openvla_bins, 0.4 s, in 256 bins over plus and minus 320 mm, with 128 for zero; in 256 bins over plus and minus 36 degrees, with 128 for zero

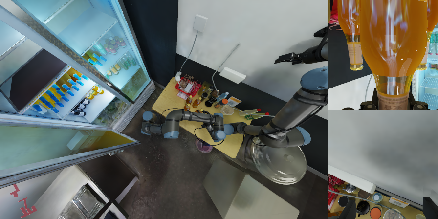R 712 -281 546, 15 -22 96, 98 13 -12, 88. L 366 9 941, -40 -84 35, -91 42 -3, 35. Camera 1226, -9 -25 -96

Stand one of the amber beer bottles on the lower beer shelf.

128 128 128 128 128 128 255 129 130 119 128 128 128 0
